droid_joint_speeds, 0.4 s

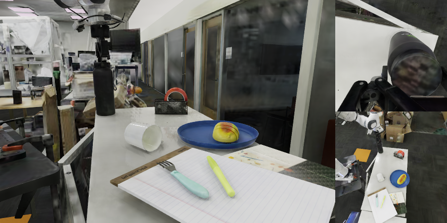R joints -8 18 31 -119 -13 133 49, 539 218 211, -1 0 -100, 33 94 -1, 76. Camera 34 -698 238, 68 70 -22, 72 -70 0

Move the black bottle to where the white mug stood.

[0.01, -0.01, 0.00, 0.01, 0.01, -0.03, -0.01, 0.70]
